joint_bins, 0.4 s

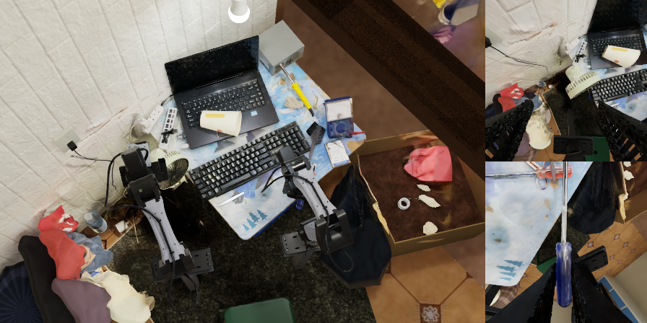R joints 13 70 50 -79 7 39, 140 -219 497, -13 -16 -98, -42 -88 20, 22. L joints 13 72 95 -80 6 10, 269 275 710, 53 2 -85, 1 -100 -2, 93. Camera -355 84 2518, 31 -6 -95, -19 -98 0

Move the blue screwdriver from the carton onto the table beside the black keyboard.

187 150 132 137 130 197 42 128 128 128 128 128 128 255
